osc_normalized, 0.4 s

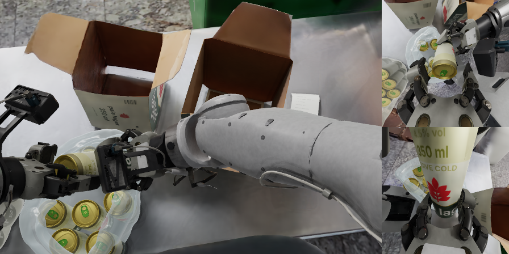R 368 134 248, 0 86 -51, 97 12 20, 61. L 345 170 332, 24 -48 -84, -48 -81 33, 85. Camera 180 7 912, 35 -4 -94, -12 -99 0

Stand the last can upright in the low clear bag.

[0.000, -0.001, 0.003, 0.007, 0.006, 0.000, 0.47, 0.008, 0.019, -0.025, -0.011, -0.001, 0.000, 0.46]
